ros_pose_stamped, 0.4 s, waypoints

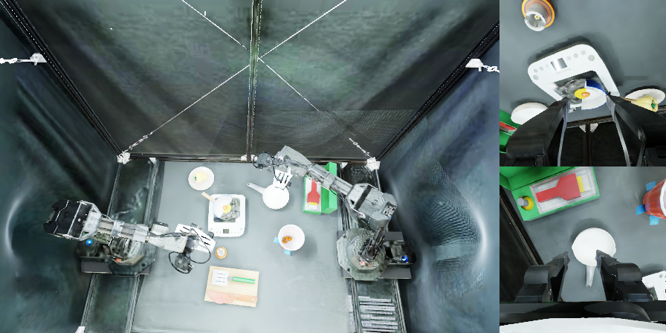R 252 -158 187, -1 -17 -99, -92 39 -6, 36. L 52 158 141, 34 -21 -92, 41 91 -6, 36. Camera -206 16 1263, 43 -2 -90, 2 -100 3
right_pose: {position: {x: 0.2520, y: -0.1579, z: 0.1868}, orientation: {x: 0.549, y: -0.831, z: 0.069, w: 0.052}}
right_gripper: {position: 0.0357}
left_pose: {position: {x: 0.0519, y: 0.1578, z: 0.1414}, orientation: {x: 0.199, y: 0.959, z: -0.069, w: 0.191}}
left_gripper: {position: 0.0357}

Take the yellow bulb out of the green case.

right_pose: {position: {x: 0.3345, y: -0.2987, z: 0.1557}, orientation: {x: 0.483, y: -0.866, z: 0.068, w: 0.110}}
right_gripper: {position: 0.0365}
left_pose: {position: {x: 0.0518, y: 0.1576, z: 0.1414}, orientation: {x: 0.199, y: 0.959, z: -0.069, w: 0.191}}
left_gripper: {position: 0.0364}
